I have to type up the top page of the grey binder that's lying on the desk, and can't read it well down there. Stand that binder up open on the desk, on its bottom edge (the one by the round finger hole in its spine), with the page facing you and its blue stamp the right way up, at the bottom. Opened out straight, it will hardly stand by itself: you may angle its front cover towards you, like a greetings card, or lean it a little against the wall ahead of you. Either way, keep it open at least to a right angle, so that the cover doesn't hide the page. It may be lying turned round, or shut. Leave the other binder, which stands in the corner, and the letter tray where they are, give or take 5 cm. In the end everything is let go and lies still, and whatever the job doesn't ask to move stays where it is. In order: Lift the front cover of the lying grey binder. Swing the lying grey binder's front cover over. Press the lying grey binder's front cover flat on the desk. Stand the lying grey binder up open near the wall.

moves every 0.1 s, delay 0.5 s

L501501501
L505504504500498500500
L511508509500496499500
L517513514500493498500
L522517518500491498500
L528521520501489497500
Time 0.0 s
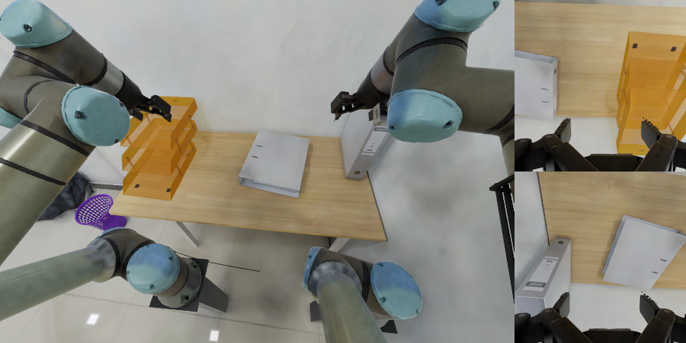C551 R564583369502587549400500505088 L420585380506588548401501511088

L533523520502488497500
L538525520502487496500
L542526519503487496500
L546527517504487495500
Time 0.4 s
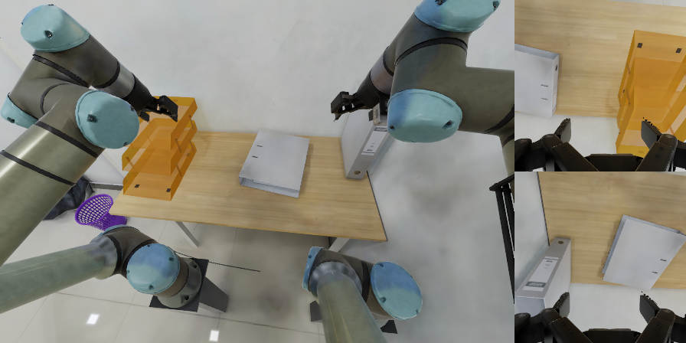C551 R564583369502587549400500505088 L424588383505588548400503505088

L549526514505487494500
L550526511506486493500
L550525508507487493500
L549524504507488493500
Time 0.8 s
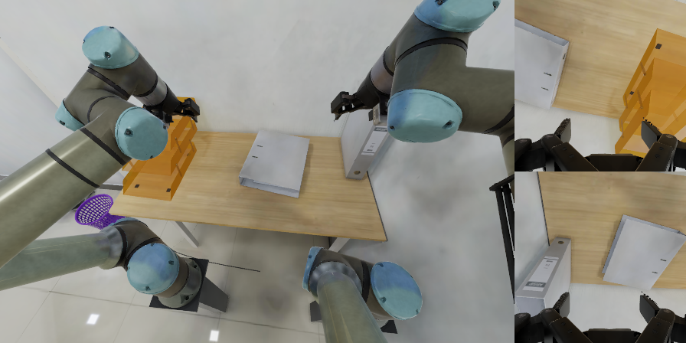C551 R564583369502587549400500505088 L436596390501587550401507490088

L547521501507489492500
L544519498507490492500
L540517496507491492500
L534514495506493493500
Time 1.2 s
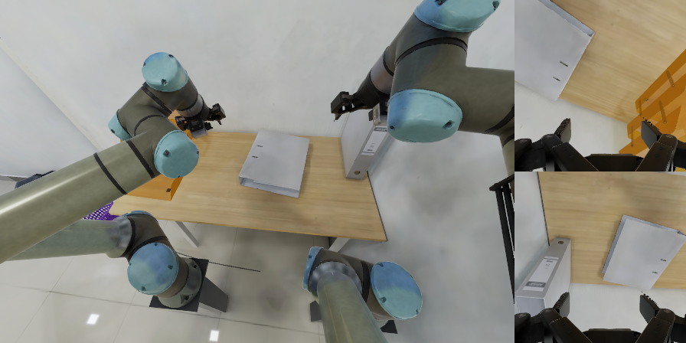C551 R564583369502587549400500505088 L454606395499583556405516474088

L528511495504494493500
L520508496503496495500
L513505498502497497500
L505502499
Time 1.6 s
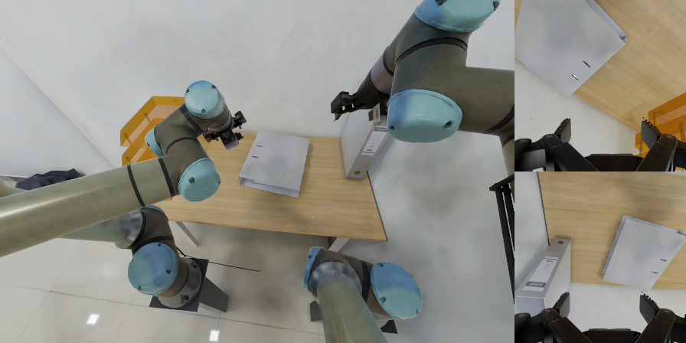C551 R564583369502587549400500505088 L471613395498578563411528463088

hold
hold
hold
hold
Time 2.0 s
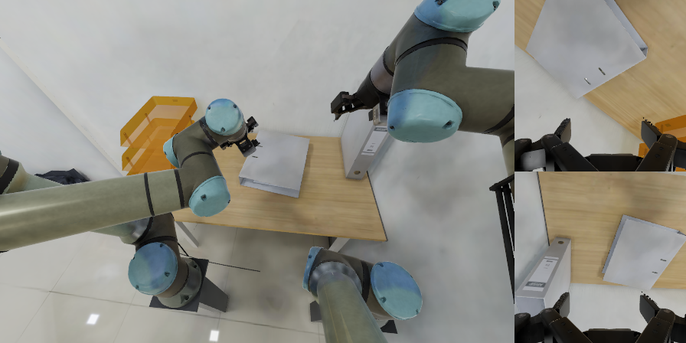C551 R564583369502587549400500505088 L480617393500575566417537459088

L502502500501500499500
L510507500502499497500
L520513500503497495500
L531519499505495492500
L538525497506493490500
L543529493507492487500
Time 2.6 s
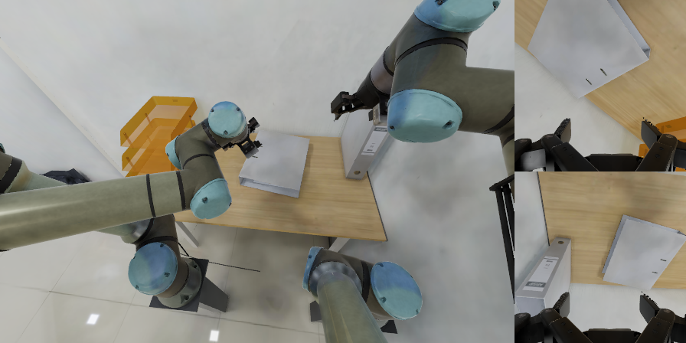C551 R564583369502587549400500505088 L481617393500574567417537458088

L546533489508491485500
L547534485509492482500
L545535481509492480500
L541533477508493479500
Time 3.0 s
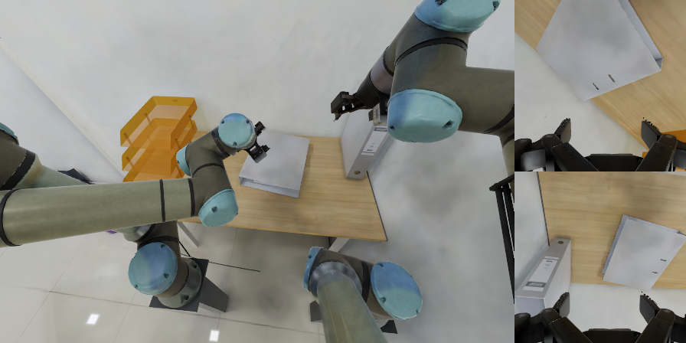C551 R564583369502587549400500505088 L489622392502571570422545457088

L537531474507493478500
L532528473507494478500
L527525473506495478500
L521521474505497480500
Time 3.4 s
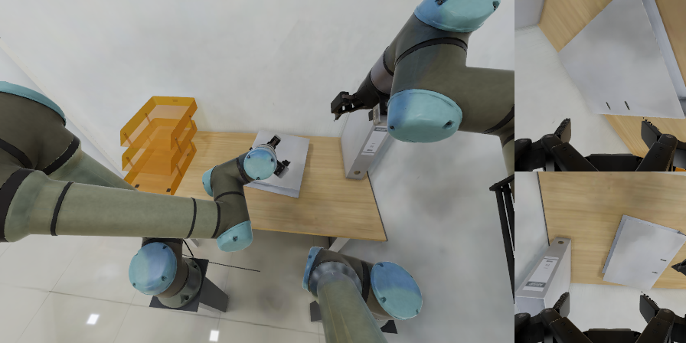C551 R564583369502587549400500505088 L506634388508562578438564455088

L516516477504498482500
L511512480503498484500
L508508485502499488500
L505505491501499492500
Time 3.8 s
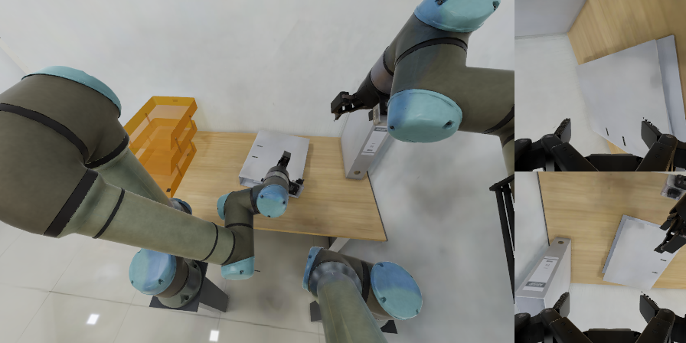C551 R564583369502587549400500505088 L519645379517552584463582457088

L502502497
hold
hold
hold
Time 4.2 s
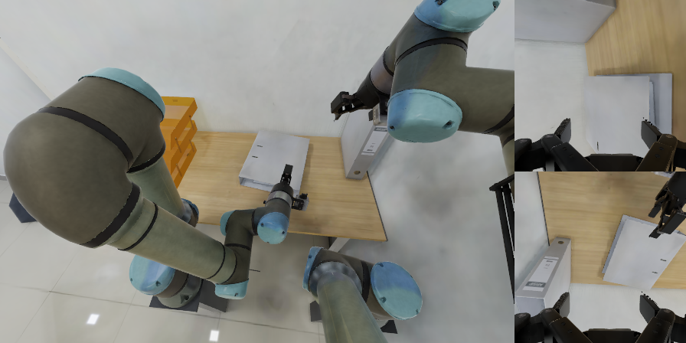C551 R564583369502587549400500505088 L524650371525544587482590460088

hold
L500506501
L501511502
L501516503
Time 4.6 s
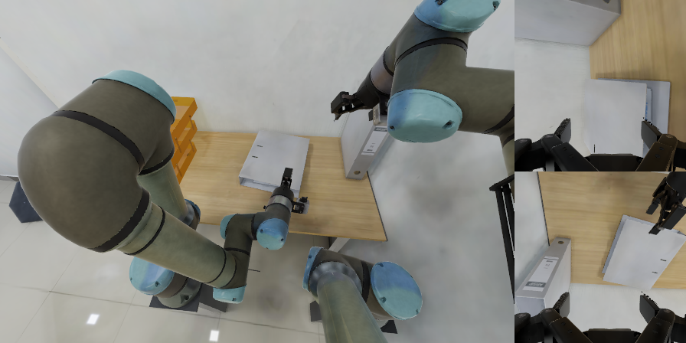C551 R564583369502587549400500505088 L525651369527541587488591461088

L501516503
L501516503
L500516504
L500516504
L501516504
L501516503
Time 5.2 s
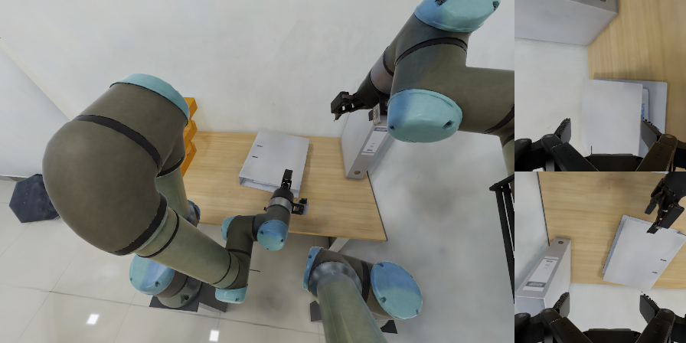C551 R564583369502587549400500505088 L525655369527541587488591461088

L502516503
L502515505
L503514507
L503511510
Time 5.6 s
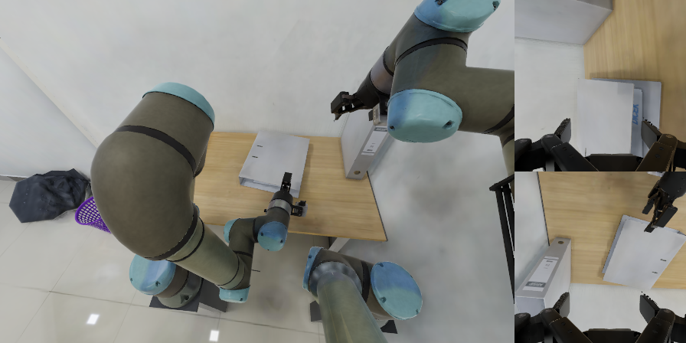C551 R564583369502587549400500505088 L525661371527541587488591461088

L503508511
L502504508
L502502508
L503502508
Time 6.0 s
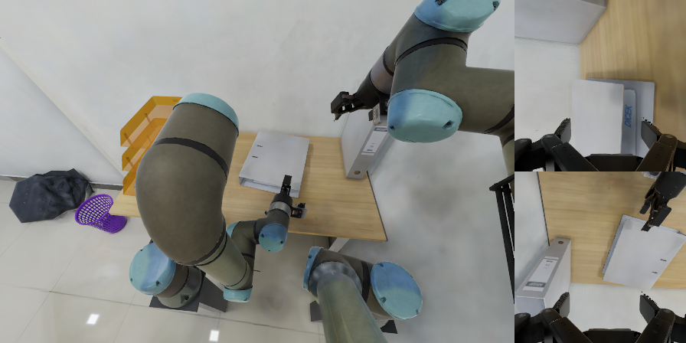C551 R564583369502587549400500505088 L526666372527541587488591461088

L503502510
L503502508
L503501508
L503501507
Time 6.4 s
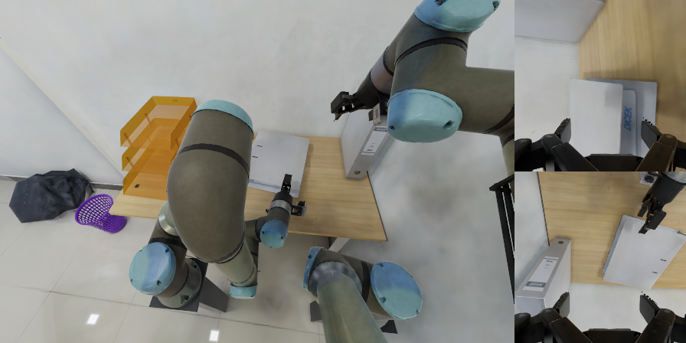C551 R564583369502587549400500505088 L527669375527541587488591461088

L503501507
L502501506
L502501506
L502501505
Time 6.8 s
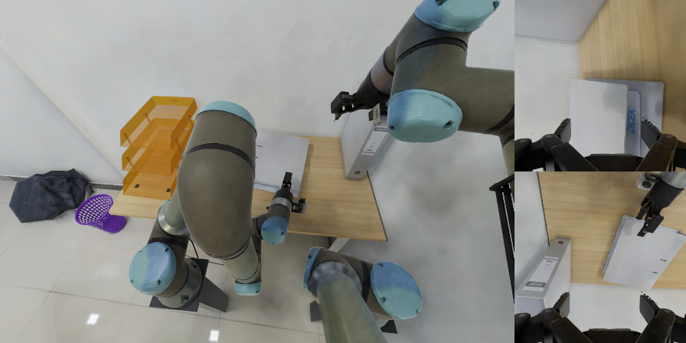C551 R564583369502587549400500505088 L528669378527541587488591461088

L502501504
L502501504
L501501504
L501501503
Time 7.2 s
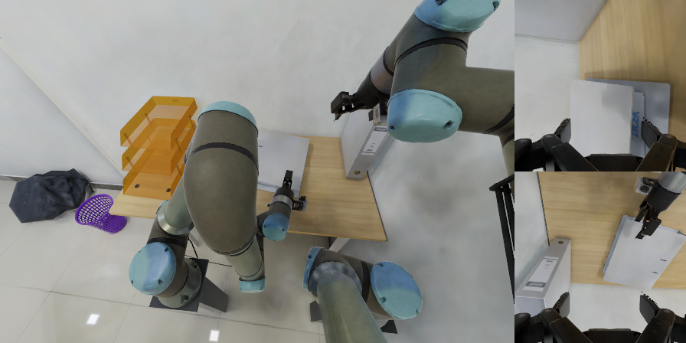C551 R564583369502587549400500505088 L529670381527541587488591461088

L501501503
L502501503
L502501503
L501501502
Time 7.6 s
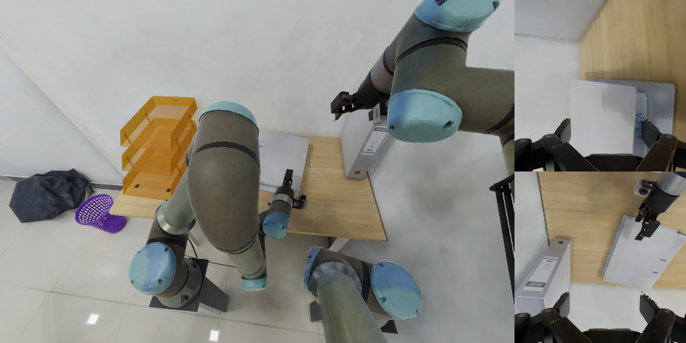C551 R564583369502587549400500505088 L529670382527541587488591461088

L501501503
L501500503
L501500503
L501500503
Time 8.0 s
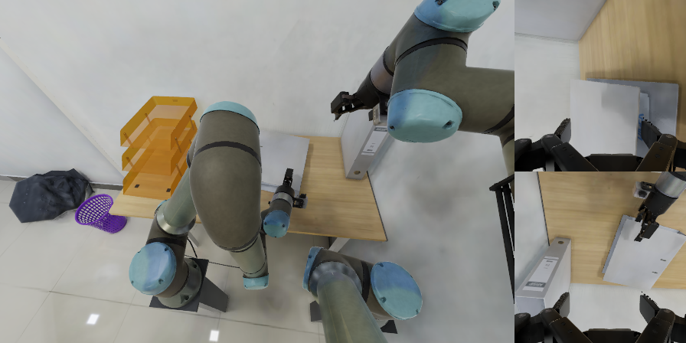C551 R564583369502587549400500505088 L529670383527541587488591461088

L502501503
L502501503
L501501501
hold
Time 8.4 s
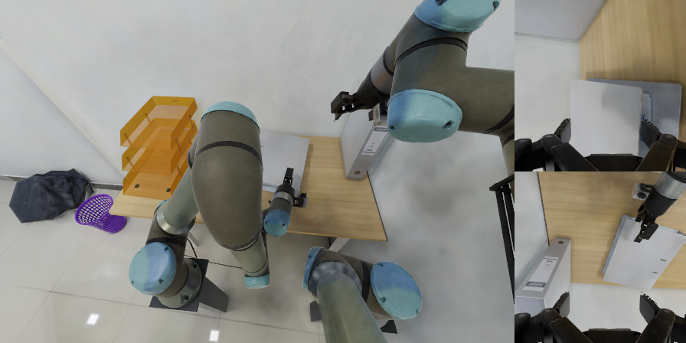C551 R564583369502587549400500505088 L530670384527541587488591461088

hold
hold
L500496501
L499484503
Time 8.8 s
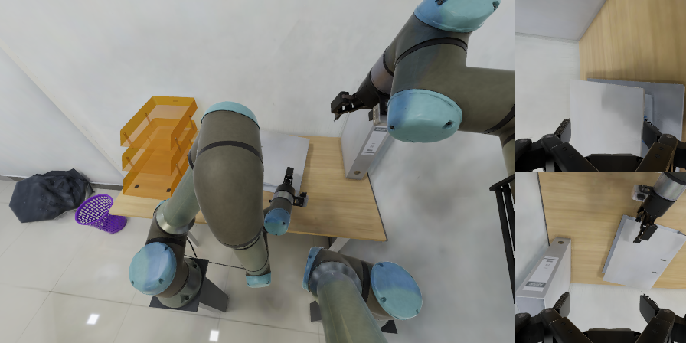C551 R564583369502587549400500505088 L530670385527541587488591461088

L497466507
L493450510
L487438511
L480431511
L474428511501500500500
L469430510
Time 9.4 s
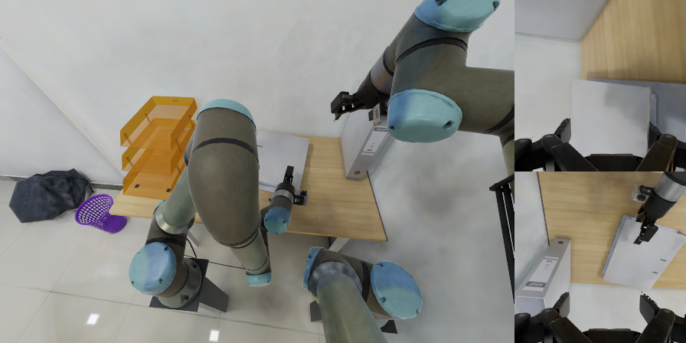C551 R564583369502587549400500505088 L530667386527541587488591461088

L466437508502500500500
L466447506
L472460504
L481475502
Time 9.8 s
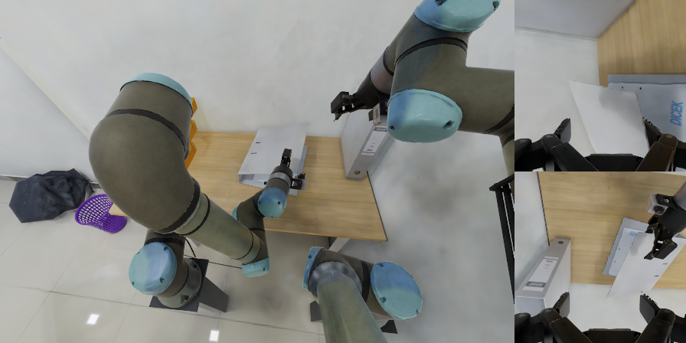C551 R564583369502587549400500505088 L526648389527541587488591461088

L491489501
L497498500
hold
hold
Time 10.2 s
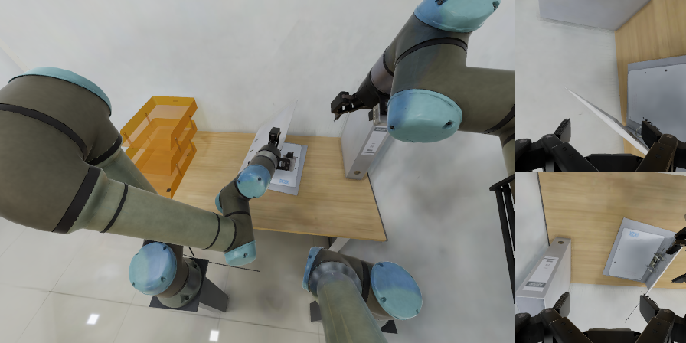C551 R564583369502587549400500505088 L513623393527539588488592462088

hold
hold
L500499499
L502497494
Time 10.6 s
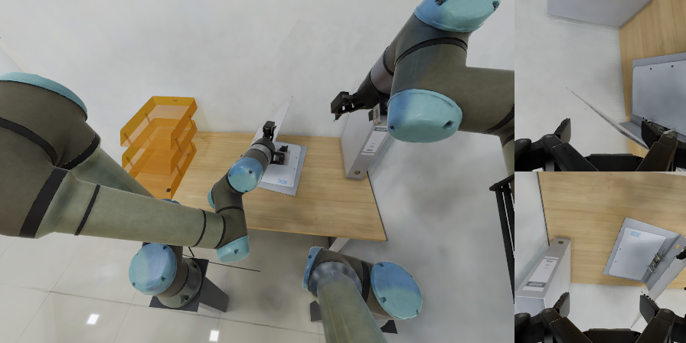C551 R564583369502587549400500505088 L510619393527539588488592462088

L505493487499500500500
L506490480
L506487477498500500500
L505485474
L504483473
L502483474501500499500
L500483477
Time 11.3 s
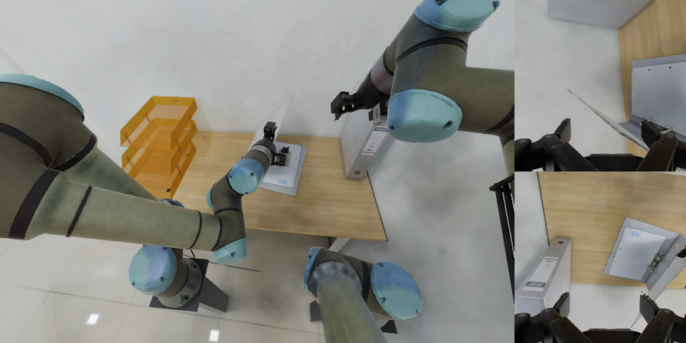C551 R564583369502587549400500505088 L511618390527540588488592462088

L499485480502500499500
L499488485
L499492491
L499496496
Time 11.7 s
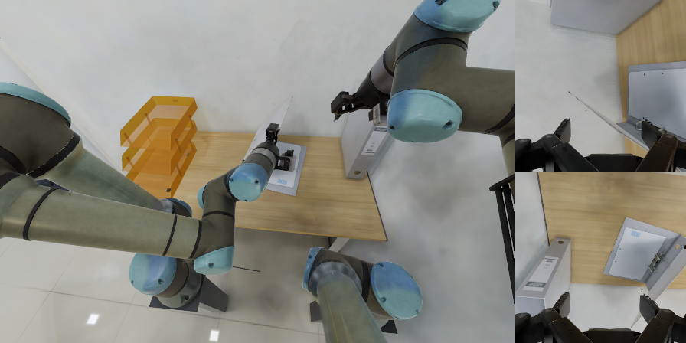C551 R564583369502587549400500505088 L512613381526541587487591461088

L500498499
hold
hold
hold
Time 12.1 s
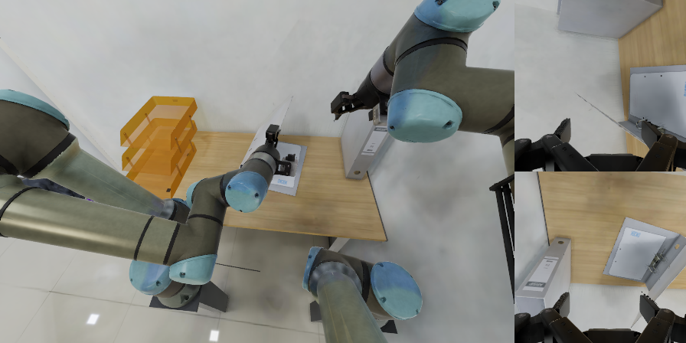C551 R564583369502587549400500505088 L512608374527539588488592462088

hold
hold
L498500502500500501500
L491501508500499504500
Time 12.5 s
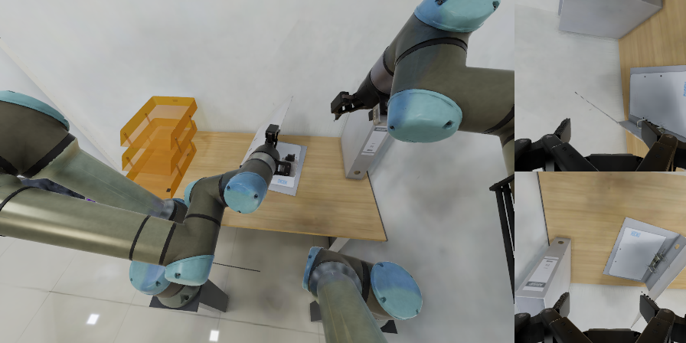C551 R564583369502587549400500505088 L511607373527539588488592462088

L481502517499498509500
L469503526497497514500
L458503531495497518500
L447504535494497521500
L439504535492497523500
L431504534490497525500
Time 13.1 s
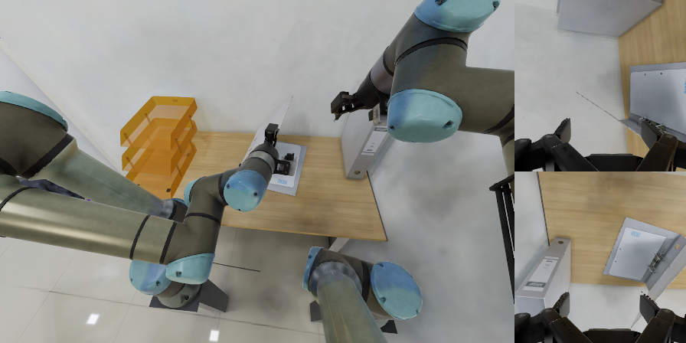C551 R564583369502587549400500505088 L511607374526540588487592462088

L425503530488498524500
L420502525487499523500
L418501519486500521500
L419500512485501520500
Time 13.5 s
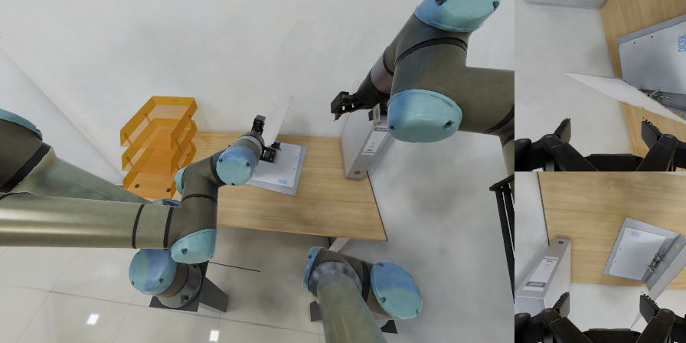C551 R564583369502587549400500505088 L497608385514548587470585457088

L422500506484502517500
L427499499484502514500
L434498495486502511500
L444498492488502509500
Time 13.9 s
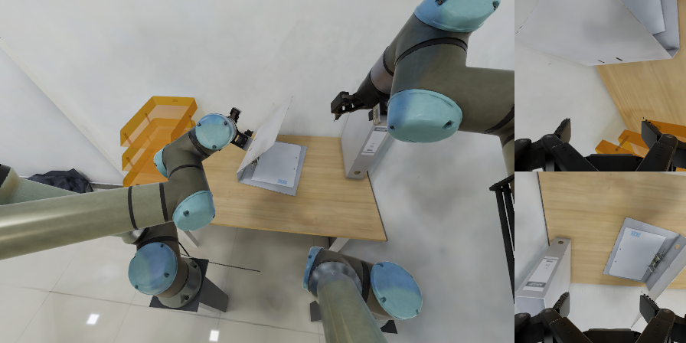C551 R564583369502587549400500505088 L467610398492562578445563444088

L455498491490502507500
L467498492492502504500
L479499494495501502500
L491500497
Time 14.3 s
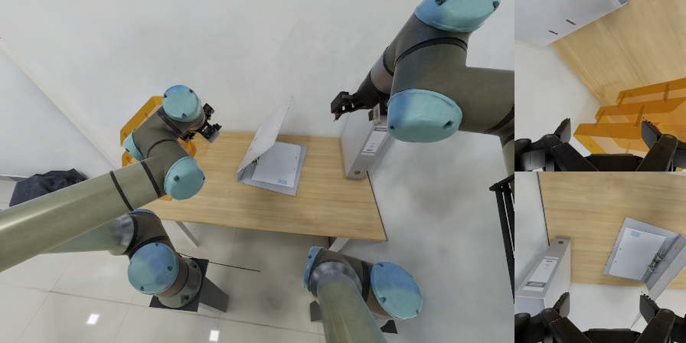C551 R564583369502587549400500505088 L439610400479573565433538436088

L498500499
hold
hold
hold
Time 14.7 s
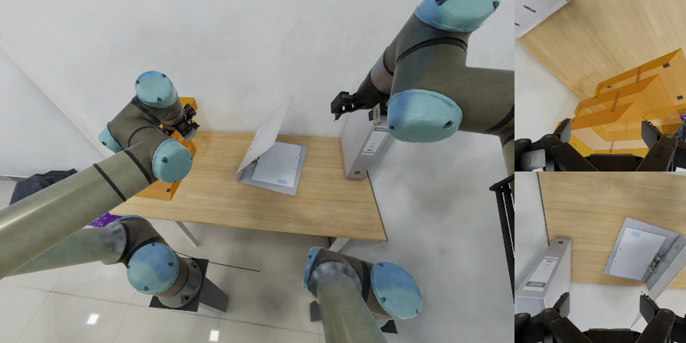C551 R564583369502587549400500505088 L423609397475579556429525434088

hold
L497500499499501501500
L489499497497501502500
L477498493495502503500
L466497487492502503500
L457496481490504503500
L450495476488504503500
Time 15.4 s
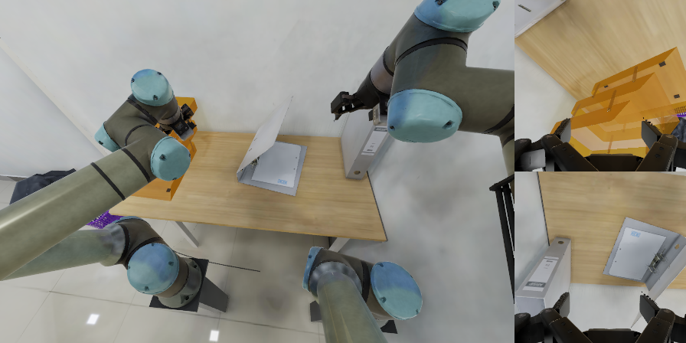C551 R564583369502587549400500505088 L422609397474579556429523434088

L446493470487506503500
L445492464486506502500
L446490458486508500500
L449489454487508499500
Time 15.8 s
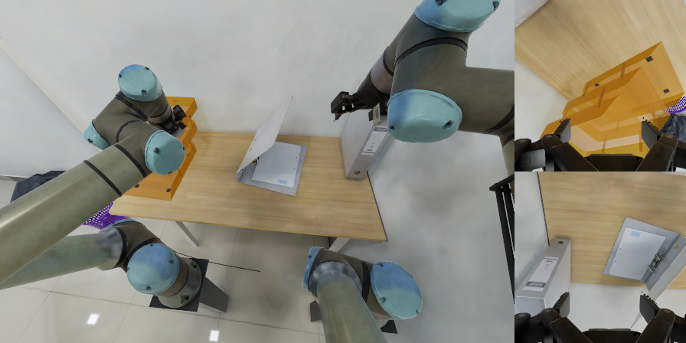C551 R564583369502587549400500505088 L413608394473582550426516434088

L453487450489508497500
L459486449490508497500
L466485449492508496500
L473485451494509496500
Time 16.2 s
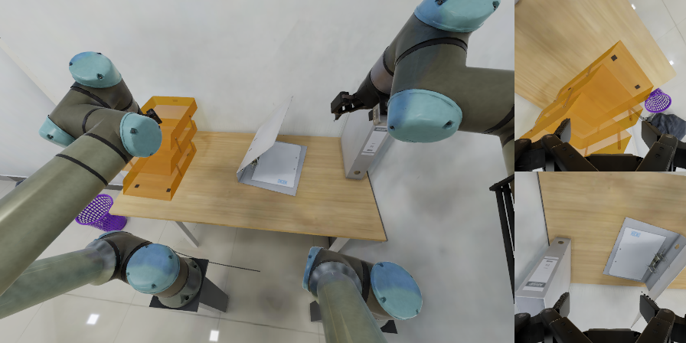C551 R564583369502587549400500505088 L393606383473589538421502438088

L479486454496508495500
L484487460497507496500
L489489468498505497500
L493491476499504498500
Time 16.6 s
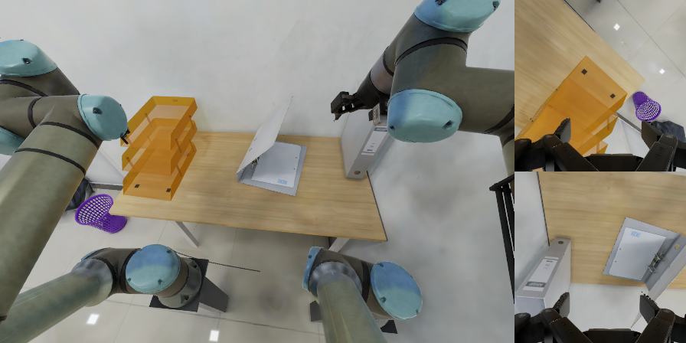C551 R564583369502587549400500505088 L376601365479594527415497447088

L496495485
L499497493
L500499498
hold
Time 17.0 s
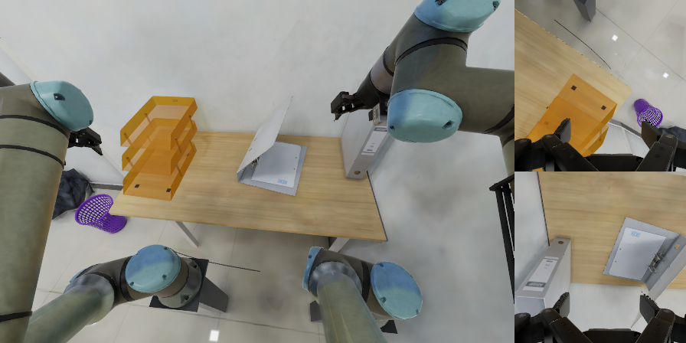C551 R564583369502587549400500505088 L369596349487596523411498455088

hold
hold
R496502506499500502500
R486508523497500509500
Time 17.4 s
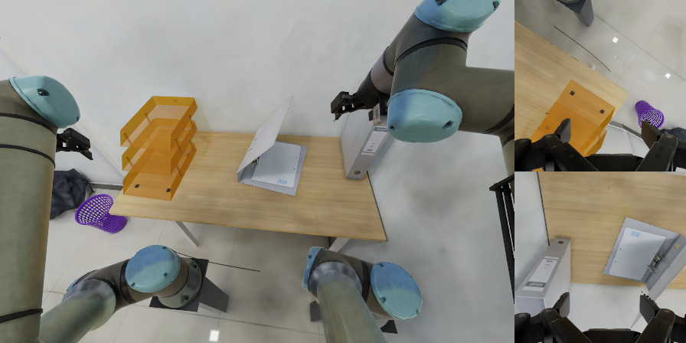C551 R564583369502587549400500505088 L367594344489597523409499458088

R472516546494500518500
R458526566490501526500
R448535576486501531500
R442543579483503533500
R441546574482504532500
R444546564482505528500
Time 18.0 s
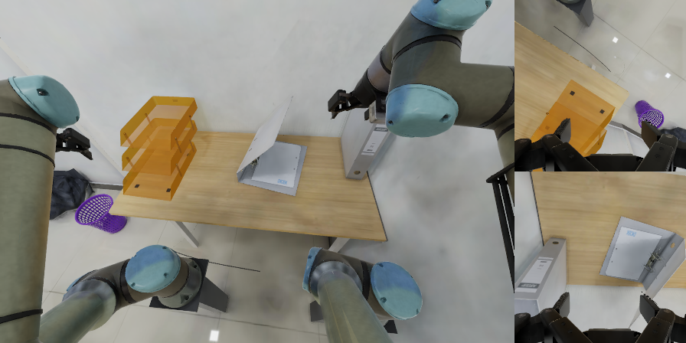C551 R561585374496588547400493505088 L367594344489597523409499458088

R455540549484504522500
R471527531489502514500
R487512514495501506500
R496503504
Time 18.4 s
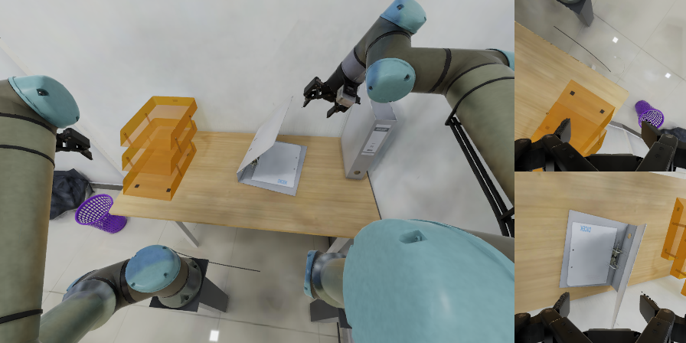C551 R543598401463587532410457512088 L367594344489597523409499458088

hold
hold
hold
R497504501500500500491
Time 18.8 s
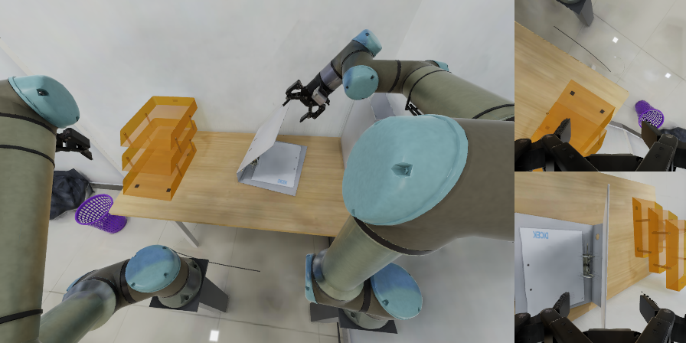C551 R528611418442579519425439525088 L367594344489597523409499458088

R494508502500500500491
R492511502500500500481
R492512502500500500490
R491513502500500500481
R491513502499500500490
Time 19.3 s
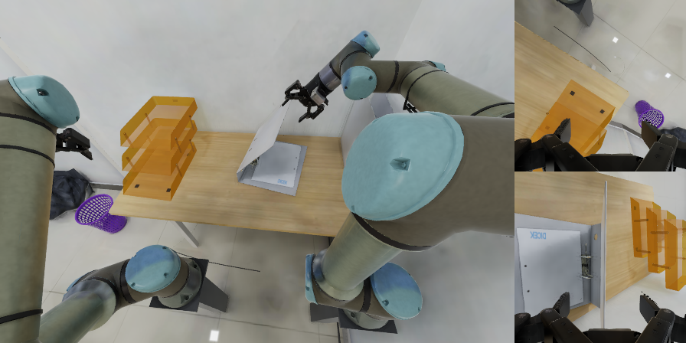C551 R527612418442579519425439525088 L367594344489597523409499458088

R494509501499500500490
R495507501500500500489
R495507502500500500490
R494508502500499500490
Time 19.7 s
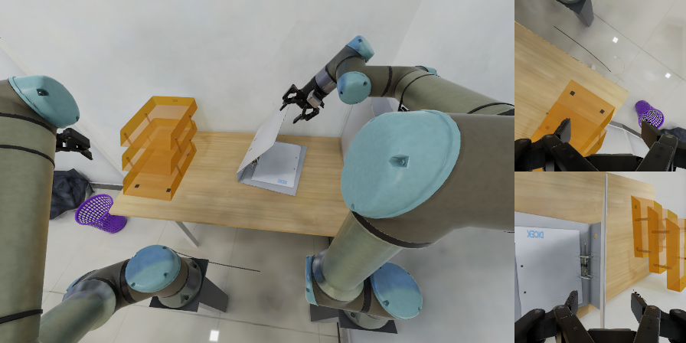C551 R525615419442579520425439525069 L367594344489597523409499458088

R495508502500499500489
R495507502500500500490
R495507501500500500490
R496506500
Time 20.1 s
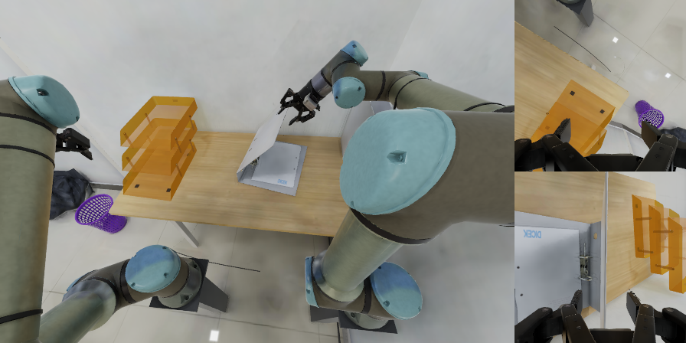C551 R522618420442579519425439525055 L367594344489597523409499458088

R497505500500500500491
R496506501500500500491
R496506501500500500491
R497506501
